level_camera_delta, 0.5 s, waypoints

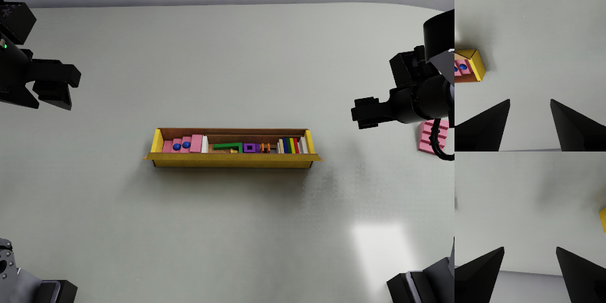R 277 382 394, -5 79 61, -99 6 -15, 65. L -268 299 332, 2 94 35, -100 -1 7, 50. Camera 471, 0 78 62, 100 0 0

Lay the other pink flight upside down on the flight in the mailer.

R644549507526564504501 L500500500500500500499
